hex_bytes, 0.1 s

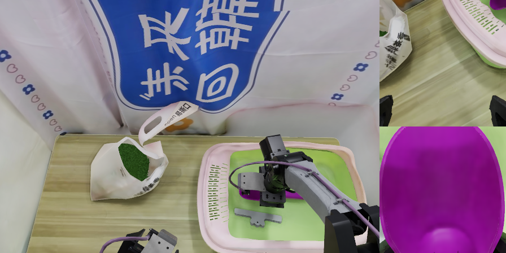R 234 900 233, 0 100 0, 9 0 100, 66. L -77 749 68, 26 69 68, 86 14 -48, 89. Camera 943, 0 89 46, 100 0 0

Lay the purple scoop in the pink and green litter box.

800800800800800800140800800800800800800007
